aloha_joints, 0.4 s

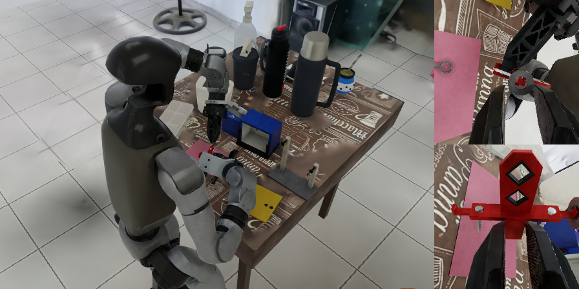R joints -10 -32 19 -18 -16 -26 52, 193 7 78, 15 92 -37, 66 18 73, 14. L joints -113 44 -108 15 -93 60 -64, 215 28 125, -49 -49 -72, -66 -33 68, 21. Camera -240 -574 864, 43 56 -71, 79 -61 0
[-1.966, 0.766, -1.889, 0.267, -1.615, 1.049, -1.115, 0.26, -0.167, -0.562, 0.339, -0.318, -0.284, -0.449, 0.915, 0.17]

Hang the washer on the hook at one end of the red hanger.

[-1.946, 0.778, -1.879, 0.234, -1.646, 1.041, -1.061, 0.21, -0.167, -0.562, 0.339, -0.318, -0.284, -0.449, 0.915, 0.00]
